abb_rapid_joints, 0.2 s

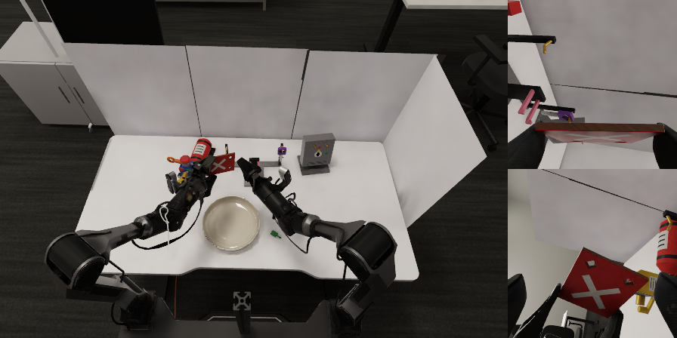R joints 44 96 -43 4 -50 70, 355 3 266, 77 64 0, 18 -21 -96, 94. L joints -36 80 -33 -15 -35 -78, 362 113 248, 89 -41 -18, 17 -5 98, 78. Camera -153 -35 1028, 55 2 -83, 5 -100 1
T_ROB_R: MoveAbsJ [43.9,95.7,-43.2,4.5,-49.7,69.6], vmax, fine, tool0;
T_ROB_R: g_MoveTo 93.9;
T_ROB_L: MoveAbsJ [-36.0,80.3,-33.3,-15.0,-35.1,-78.3], vmax, fine, tool0;
T_ROB_L: g_MoveTo 77.7;

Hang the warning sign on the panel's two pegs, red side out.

T_ROB_R: MoveAbsJ [50.6,98.2,-46.8,20.3,-46.8,76.9], vmax, fine, tool0;
T_ROB_R: g_MoveTo 94.1;
T_ROB_L: MoveAbsJ [-35.8,80.5,-33.3,-13.8,-35.8,-78.3], vmax, fine, tool0;
T_ROB_L: g_MoveTo 71.6;
